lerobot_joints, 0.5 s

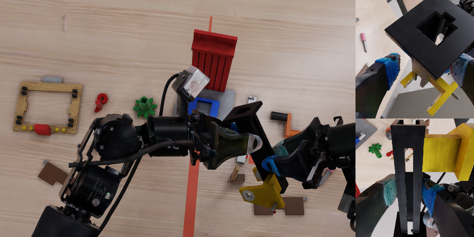R joints 45 71 -63 98 -80 -36 54, 229 -114 235, -4 75 -66, -74 42 52, 24. L joints -9 -9 19 95 -77 -15 63, 255 -79 247, 14 -97 -20, -50 -24 83, 50. Camera 45 9 909, 33 3 -94, 9 -100 0
{"right_j1.pos": 45.0, "right_j2.pos": 70.7, "right_j3.pos": -63.1, "right_j4.pos": 98.4, "right_j5.pos": -79.9, "right_j6.pos": -35.8, "right_j7.pos": 53.8, "right_grip.pos": 26, "left_j1.pos": -9.2, "left_j2.pos": -9.2, "left_j3.pos": 19.4, "left_j4.pos": 94.6, "left_j5.pos": -76.5, "left_j6.pos": -15.0, "left_j7.pos": 63.3, "left_grip.pos": 54}

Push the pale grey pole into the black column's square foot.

{"right_j1.pos": 45.1, "right_j2.pos": 70.7, "right_j3.pos": -63.2, "right_j4.pos": 98.4, "right_j5.pos": -79.8, "right_j6.pos": -35.8, "right_j7.pos": 53.6, "right_grip.pos": 0, "left_j1.pos": -9.6, "left_j2.pos": -8.7, "left_j3.pos": 19.9, "left_j4.pos": 94.1, "left_j5.pos": -76.4, "left_j6.pos": -15.3, "left_j7.pos": 63.1, "left_grip.pos": 0}
